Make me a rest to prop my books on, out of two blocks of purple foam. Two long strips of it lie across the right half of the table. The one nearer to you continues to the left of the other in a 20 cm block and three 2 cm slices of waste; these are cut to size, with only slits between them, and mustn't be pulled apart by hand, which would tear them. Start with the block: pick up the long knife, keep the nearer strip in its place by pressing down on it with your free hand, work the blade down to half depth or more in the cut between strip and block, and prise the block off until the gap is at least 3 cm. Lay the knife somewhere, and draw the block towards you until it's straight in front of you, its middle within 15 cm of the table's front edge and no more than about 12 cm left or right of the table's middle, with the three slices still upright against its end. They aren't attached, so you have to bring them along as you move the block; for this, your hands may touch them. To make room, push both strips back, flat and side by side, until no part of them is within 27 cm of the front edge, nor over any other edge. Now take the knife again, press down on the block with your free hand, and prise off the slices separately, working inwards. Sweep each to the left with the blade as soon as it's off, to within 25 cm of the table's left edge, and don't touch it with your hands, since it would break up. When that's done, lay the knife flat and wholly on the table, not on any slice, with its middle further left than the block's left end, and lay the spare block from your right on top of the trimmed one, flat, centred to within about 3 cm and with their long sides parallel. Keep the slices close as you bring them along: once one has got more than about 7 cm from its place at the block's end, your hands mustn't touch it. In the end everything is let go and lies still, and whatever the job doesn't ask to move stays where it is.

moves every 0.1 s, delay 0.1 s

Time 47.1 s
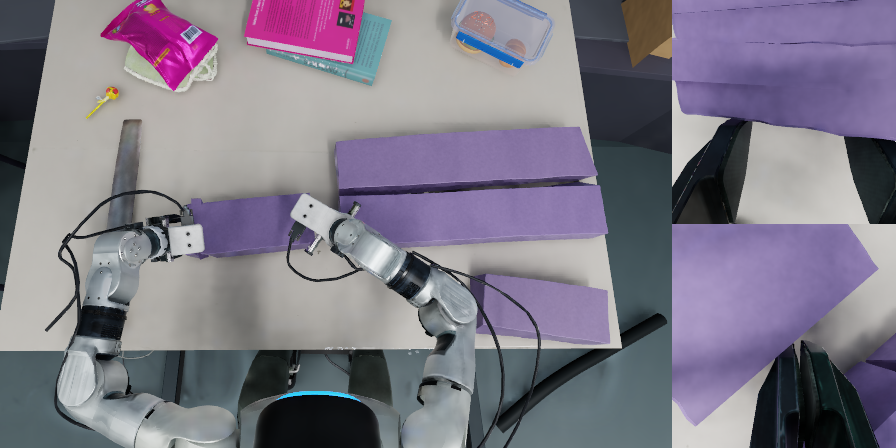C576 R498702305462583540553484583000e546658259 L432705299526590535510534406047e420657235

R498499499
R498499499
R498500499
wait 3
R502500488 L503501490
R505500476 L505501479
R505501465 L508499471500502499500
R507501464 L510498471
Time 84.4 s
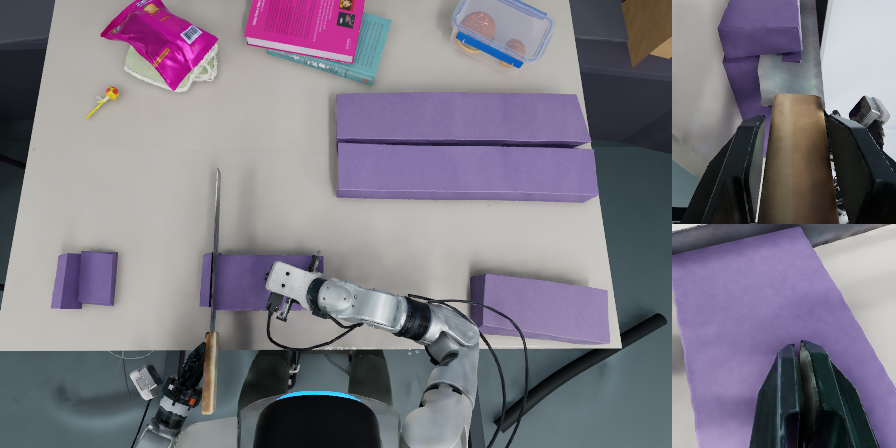C576 R474697277423557527533500594000e550672249 L450698248540503592505400501032e451673176

R502504499 L493512500496500515490
R502504499 L487509499497500516490
R502504500 L483508499498500517490
R502504500 L480506500500500517490
R502504499 L471504502500500517490
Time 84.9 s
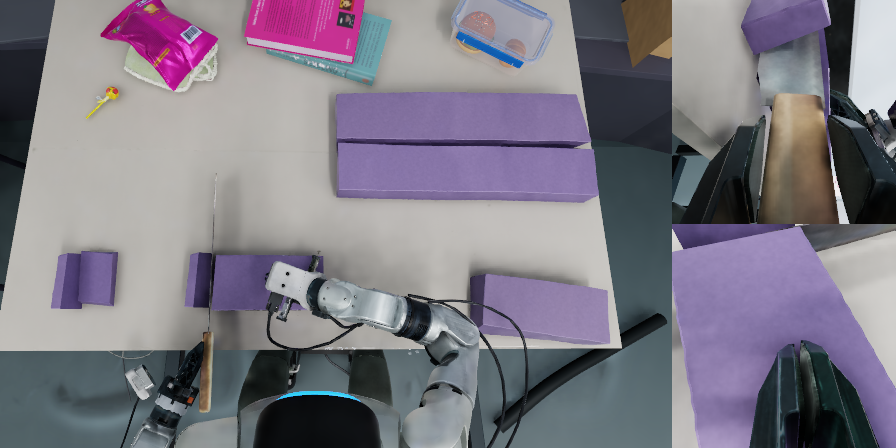C576 R474697277423557527533500594000e550672249 L446702247538514591525403505032e450672176

R502504499 L462504504500499516490
R502504500 L464503504500498513490
R502504500 L462503505500498513490
R502504499 L459503505500499514490
R502504499 L462502505500499513490
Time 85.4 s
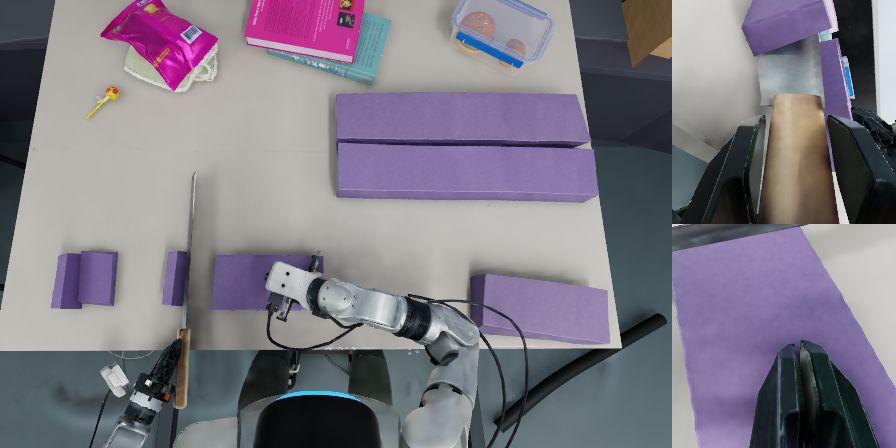C576 R474697277423557527533500594000e550672249 L434703249536520591542409504032e444672179

R502504499 L461502503500497513490
R502504500 L462501502500497512490
R502504499 L462501502500497513490
R502504499 L473500501500497509490
R502504499 L477500501500497508490
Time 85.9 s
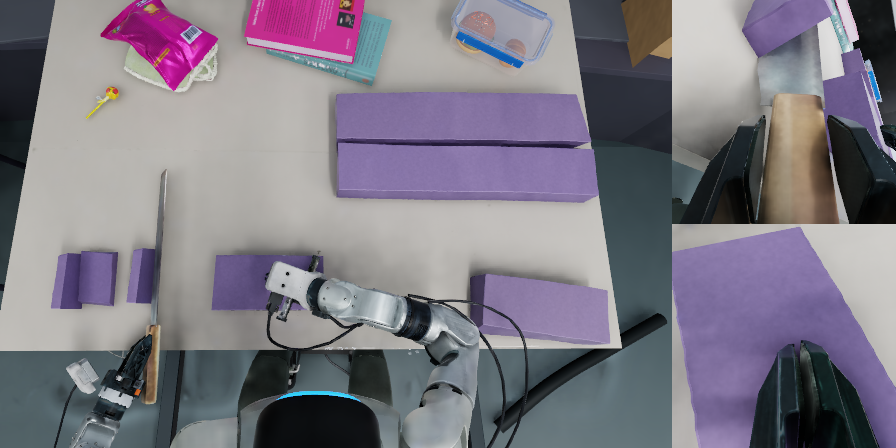C576 R474697277423557527533500594000e550672249 L421704251531525592554416505032e436671183

R502504500 L478499502500498508490
R502504500 L477499502500498509490
R502504500 L480499501500498508490
R502504499 L482499501500499507490
R502504499 L483499502499499507490
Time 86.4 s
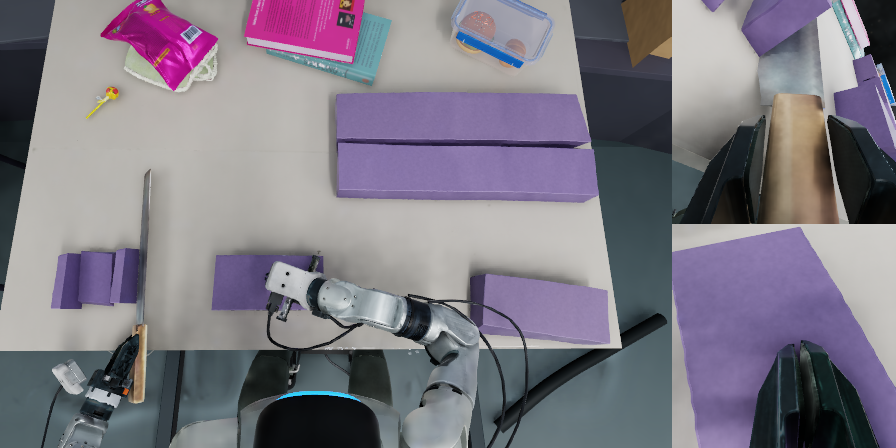C576 R474697277423557527533500594000e550672249 L415705251527527592559420506032e434671185

R502504499 L483499502499499507490
R502504500 L484499501500498506490
R502504500 L484499501500498506490
R502504500 L488499501500498505490
R502504499 L490498501499499505490
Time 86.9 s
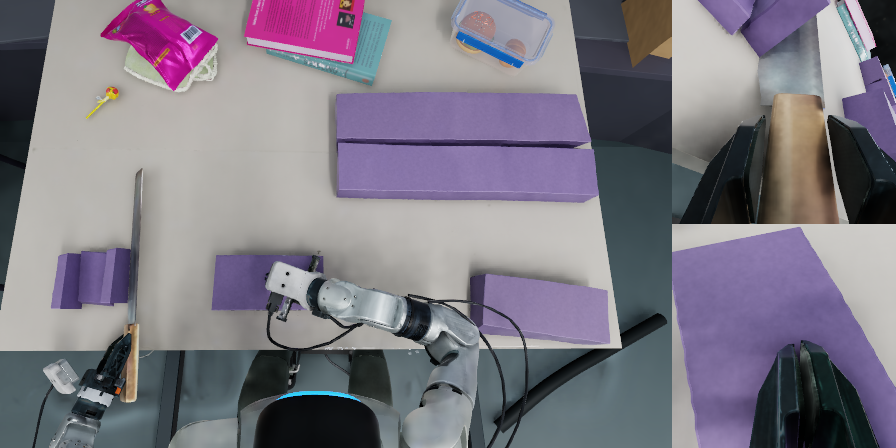C576 R474697277423557527533500594000e550672249 L411705251526528592562422506032e432671187

R502504499 L492498501499499504490
R502504500 L492498501499499504490
R502504499 L493498501500499504490
R502504499 L493498501500499504490
R502504500 L494499501
R502504500 L496499501
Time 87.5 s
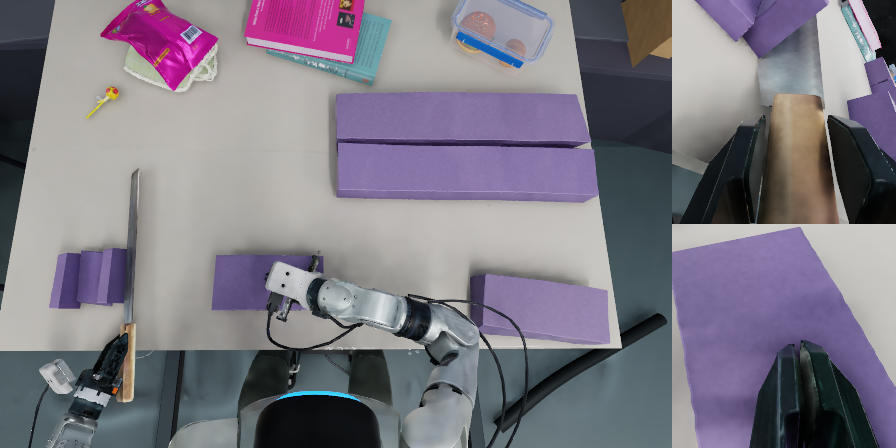C576 R474697277423557527533500595000e550672249 L409705251524529592564424507032e432671187

R502504500 L498499501
R502504499
R502504499
R502504499
R502504500
R501498499 L509497500501501501490
R499491499 L519494499501501503490
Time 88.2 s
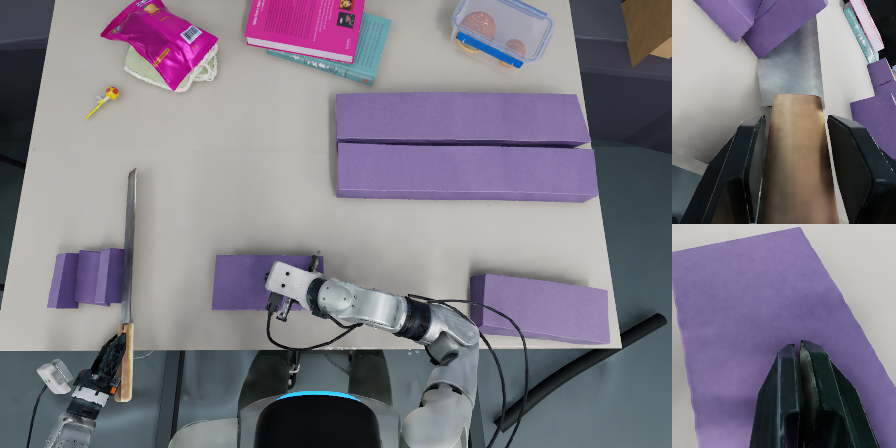C576 R474697277423557527533500594000e550672249 L409705251523530593565425507032e432671187

R500482499 L522494501502501508490
R502473499 L520495504502501511490
R507475508501505502500 L519497508501501516490
R510477518502511505500 L520500507500501519490
R516481527502518506500 L523501507500502520490
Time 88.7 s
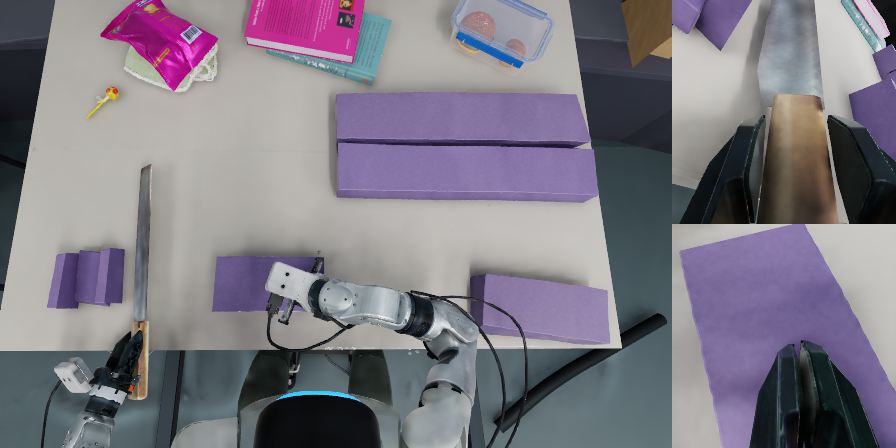C576 R477694275427563526534502594000e550670251 L416703253520531593576435505032e439672182

R520484531502522506500 L524501508500502520490
R523483534502524506500 L521502515499502521490
R524483535503525506500 L518503523498502521490
R524483535502524506500 L512503533498501520490
R525484535502524506500 L510503539498500519490
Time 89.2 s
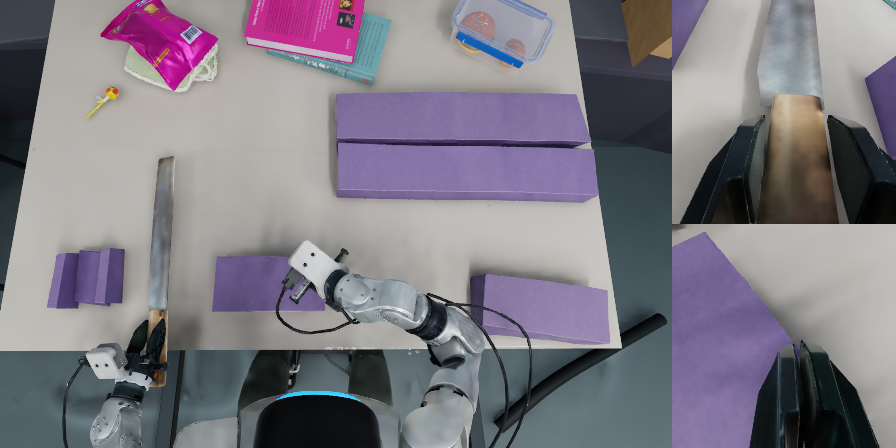C576 R487692285436561546561504579000e552672248 L424704259511537592592462504032e445675181

R517485526502517505500 L507503528498500513490
R517485526502518505500e497504498 L507505528497501513490
R520485529502520506500e495505498 L506506532497500515490
R517487524502517505500 L507504527498501512490
R521487525503518504500 L507507519497501509490
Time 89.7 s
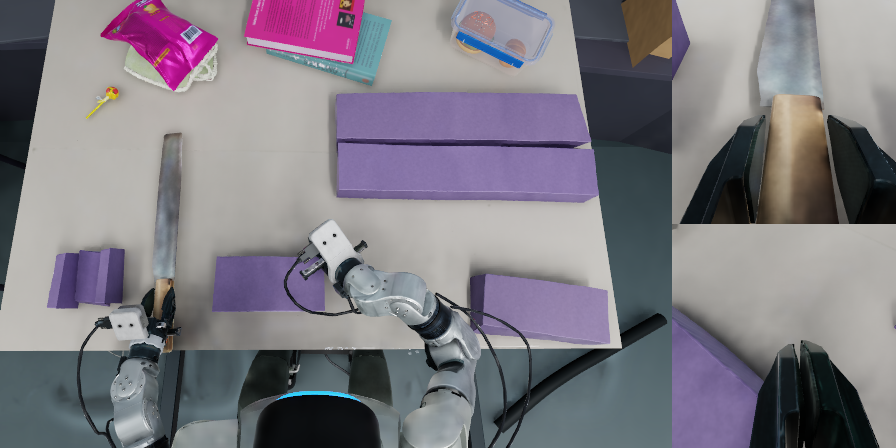C576 R497691295450560562581508558000e552675245 L425705275502540592599485505032e442681189

R523486526502520504500 L505511515497500507490
R534487520502522505500 L504511514498501506490
R539487510502520505500 L503511510498500504490
R542486504503518505500 L503508507498501503490
R540484502504516505500 L504507504
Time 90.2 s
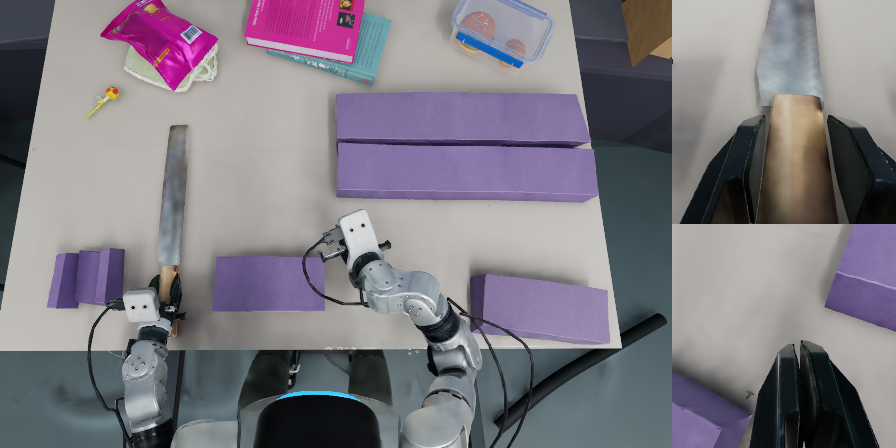C576 R509691299465561571592510538000e554677242 L426708279499542591600493505032e441683193

R541484500504516505500 L504507501
R542485499504515504500 L504507500
R529485501504511504500 L504507500
R530485501504512504500 L504506500
R534487500504513504500 L504506500
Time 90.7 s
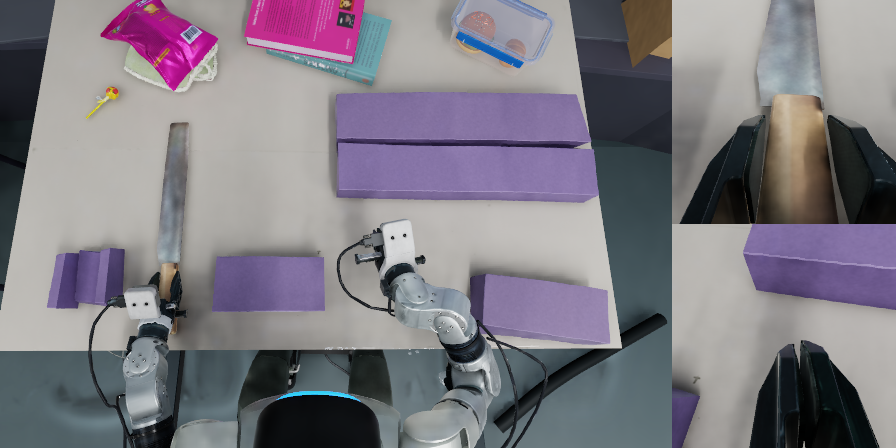C576 R525690296477561576597512521000e561677233 L426708280499542591600494504032e441683194

R543488499503516503500 L504506499
R531486501504512503500 L504506499
R531486501504512504500 L503505498
R536488500504513503500 L503505498
R544488498504515503500 L503505498
